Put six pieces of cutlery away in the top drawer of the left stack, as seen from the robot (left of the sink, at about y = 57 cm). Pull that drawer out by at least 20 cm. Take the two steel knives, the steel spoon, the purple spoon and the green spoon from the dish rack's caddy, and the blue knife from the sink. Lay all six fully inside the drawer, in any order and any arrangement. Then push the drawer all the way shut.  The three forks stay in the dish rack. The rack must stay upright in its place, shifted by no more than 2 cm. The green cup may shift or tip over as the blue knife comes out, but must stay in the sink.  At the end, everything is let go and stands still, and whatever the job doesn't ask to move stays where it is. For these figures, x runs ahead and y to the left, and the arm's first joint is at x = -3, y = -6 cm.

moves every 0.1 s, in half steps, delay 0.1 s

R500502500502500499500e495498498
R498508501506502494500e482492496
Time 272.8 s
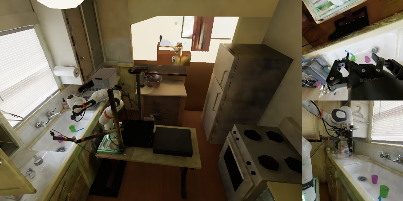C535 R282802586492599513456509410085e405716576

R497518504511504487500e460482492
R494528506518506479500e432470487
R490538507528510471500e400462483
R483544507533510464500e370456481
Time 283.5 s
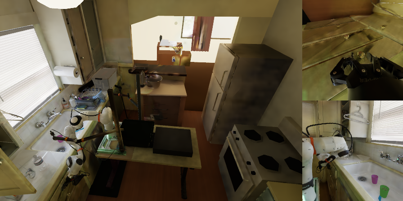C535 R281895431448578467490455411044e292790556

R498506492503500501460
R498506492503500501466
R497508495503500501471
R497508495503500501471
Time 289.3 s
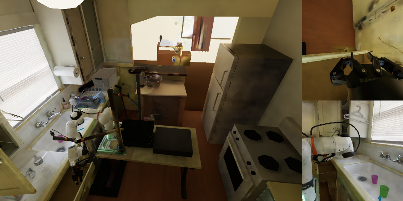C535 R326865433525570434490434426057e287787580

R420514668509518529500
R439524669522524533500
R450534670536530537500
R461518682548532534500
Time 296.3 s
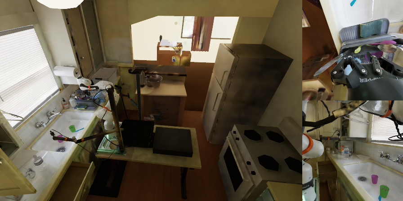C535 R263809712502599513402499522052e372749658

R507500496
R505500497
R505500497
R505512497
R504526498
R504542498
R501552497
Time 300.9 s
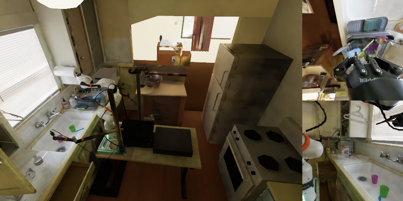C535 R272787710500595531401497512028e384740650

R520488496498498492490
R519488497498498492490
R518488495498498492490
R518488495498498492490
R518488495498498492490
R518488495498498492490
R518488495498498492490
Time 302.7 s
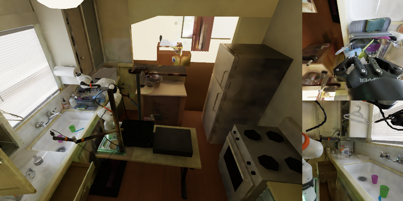C535 R275786709503595531401500510028e384738649

R503496501
R501496502
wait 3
R497502461495490498490
R493508420487482498490
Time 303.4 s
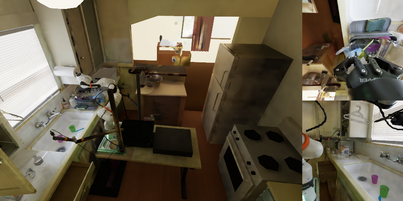C535 R275786708503595530400500510028e385737648

R487516371483470498490
R487526337480462497490
R487534319478456498490
R488536313475454500490
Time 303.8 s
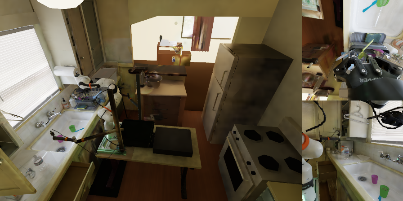C535 R272787687503598522400504493028e386737648

R490536312473454501490
R490534312471454502490
R488532313472452503490
R485530311472452503490
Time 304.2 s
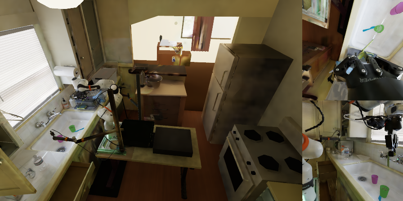C535 R271792659503600510405505470028e386739649

R482530310472452503490
R482528310471454502490
R486530310471454502490
R489530311472454503490
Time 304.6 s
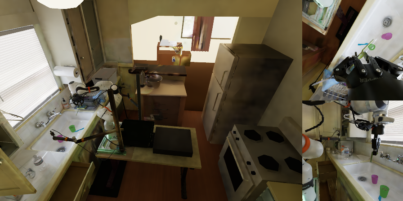C535 R269796631505600497414503448028e382743653

R495534312473456505490
R498538310472458508490
R503544310473460510490
R507550310473460510490
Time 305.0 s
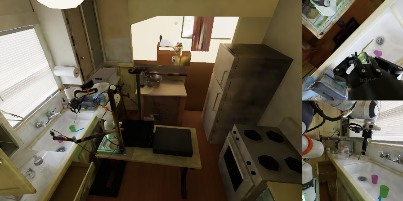C535 R270802605509599489428499431028e374747656

R515558313473464510490
R521562311473464510490
R529566312476468511490
R534570314477470512490
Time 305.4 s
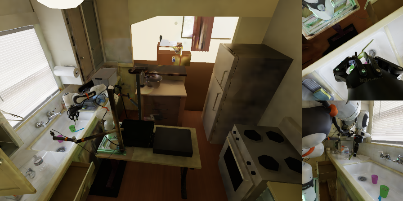C535 R274812579511598482443492418028e364751659

R539574320481472515490
R543578322483474516490e423536505
R549580326484476517490e418528499
R554582326486478517490
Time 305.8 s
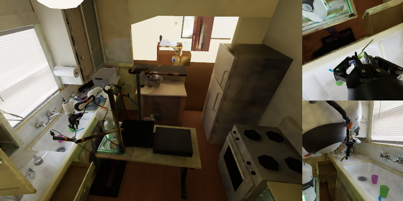C535 R281824555512597478457485411028e353754659

R558584328487478518490
R560584329489478517490
R559584330489478517490
R558584328487480518490
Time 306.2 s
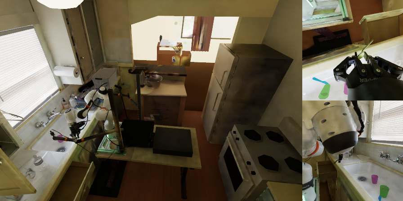C535 R290836536511596475467480408028e340755655

R554586326485484519490
R552586322483488518490
R548584320476496519490e349504368
R539582315472500520490e353524357
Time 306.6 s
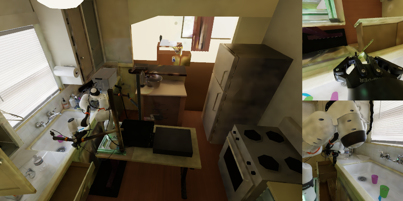C535 R298853511506595470476472407028e318754640

R537580310467504520490
R539580306464506517490
R544578299464508513490
R555576293461508507490
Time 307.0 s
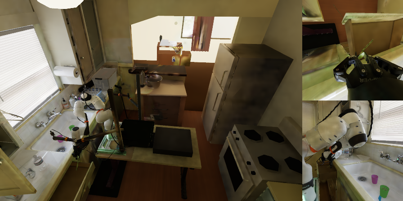C535 R298866492493593463477462410028e301758622

R559568293463508499490
R565564299467510493490
R561560306475512488490
R563556309479512486490
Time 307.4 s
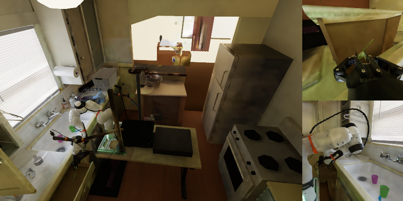C535 R299876468484587453476451416028e290773602

R563560317481512485490
R565568325483512486490
R564578366486508487490
R563584402488504486490
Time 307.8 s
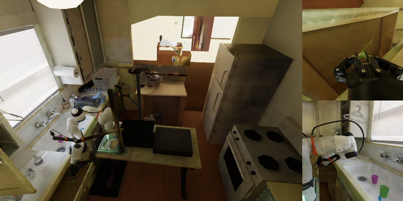C535 R299885444482585451469447421028e286788584

R563574439489502488490e511570440
R562562460489500488490e509552457
R564536468487498489490
R567518469487496489490
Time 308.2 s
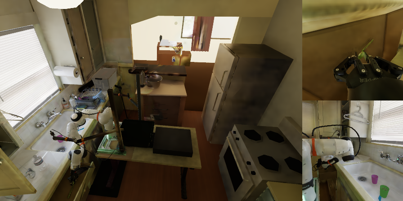C535 R298894440481585451467447422028e287795577

R571514471490496490490
R573514472490494490490
R574514474490494490519
R574512474490494490519
